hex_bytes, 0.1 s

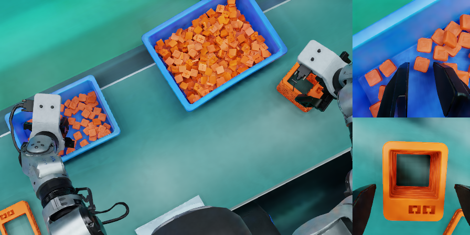R 272 962 266, -28 93 23, 64 1 77, 82. L -246 1013 202, -2 81 58, 99 7 -7, 26. Camera 1029, 0 98 20, 100 0 0

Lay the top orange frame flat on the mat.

8008008008008008000007FE7FC7FB800800800B27
